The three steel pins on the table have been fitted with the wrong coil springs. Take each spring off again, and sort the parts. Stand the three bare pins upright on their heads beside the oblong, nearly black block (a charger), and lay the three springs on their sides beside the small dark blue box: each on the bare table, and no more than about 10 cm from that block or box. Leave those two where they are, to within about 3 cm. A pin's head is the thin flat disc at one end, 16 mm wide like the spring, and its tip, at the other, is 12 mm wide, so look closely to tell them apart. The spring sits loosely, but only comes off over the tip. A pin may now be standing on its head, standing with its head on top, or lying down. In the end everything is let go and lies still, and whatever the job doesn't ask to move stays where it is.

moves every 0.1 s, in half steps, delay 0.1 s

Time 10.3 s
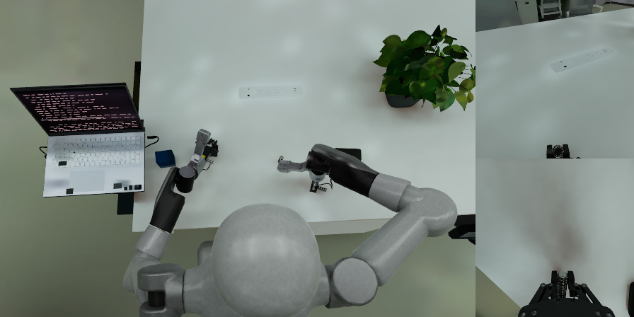C571 R581814331516598494534500594016e622711290 L478809378533553578592501461016e426771254

R572500500502524499490 L569496506
R573502499502524499490 L569496506
R573506499502524499490 L569496506
R572508497500524500490 L569498506
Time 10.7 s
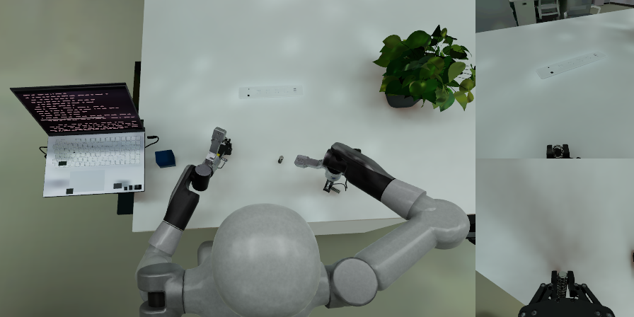C571 R597815330516598491551500586016e628710283 L493808379533553578592501461016e435773258

R572510500500522500490 L568496508
R573510501500522500490 L570496508
R551512509502520503490 L570496508
R531514519506518508490 L569496506
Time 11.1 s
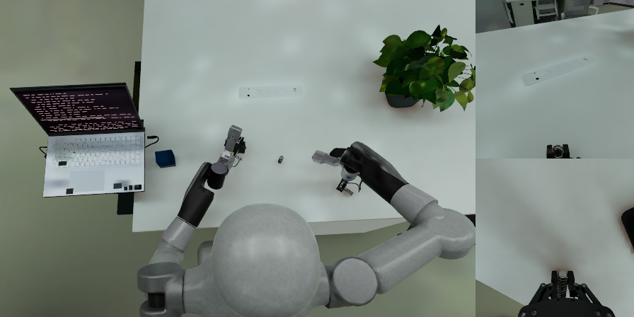C571 R609817331513599489562500578016e631711278 L505807381533553578592501461016e444774262

R503502528516510518490 L569496506
R484488526523504525490e521490455 L569496506
R479480523527502527490e523488446 L556494506e523490528
R480476524527502527490 L544494505e511488529
